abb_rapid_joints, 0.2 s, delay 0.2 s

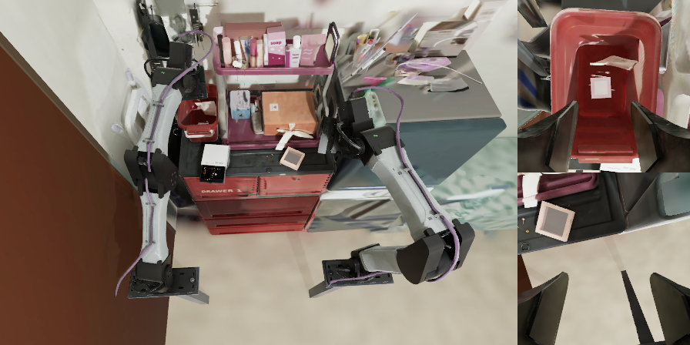R joints 15 78 76 -52 15 23, 324 -245 211, 62 -11 -78, -21 -98 -3, 87. L joints -11 139 149 -58 -6 -11, 578 205 188, 68 -1 -74, 3 -100 5, 56. Camera -122 24 923, 47 -3 -88, -5 -100 1
T_ROB_R: MoveAbsJ [14.9,77.8,76.0,-52.2,15.3,23.0], vmax, fine, tool0;
T_ROB_R: g_MoveTo 87.0;
T_ROB_L: MoveAbsJ [-10.5,138.5,148.8,-58.1,-6.1,-10.8], vmax, fine, tool0;
T_ROB_L: g_MoveTo 55.8;

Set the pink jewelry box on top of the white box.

T_ROB_R: MoveAbsJ [23.6,82.5,69.7,-37.3,27.7,36.1], vmax, fine, tool0;
T_ROB_L: MoveAbsJ [-10.7,127.0,140.5,-54.6,-6.2,-10.1], vmax, fine, tool0;
T_ROB_L: g_MoveTo 56.6;
